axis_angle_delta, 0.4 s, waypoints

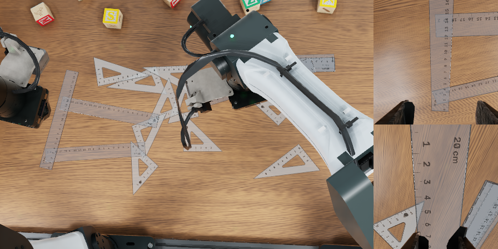R 313 -10 72, 1 -3 -100, 95 31 0, 27. L 257 361 119, 0 -1 -100, -21 -98 1, 47. Camera 139 2 851, 13 11 -99, 3 -99 -11

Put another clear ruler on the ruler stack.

right position: 6.1 -4.2 1.7; rotation: 0.12 -0.07 -0.99 16.4; gripper: 2.4
left position: 0.0 0.0 0.0; gripper: 4.7
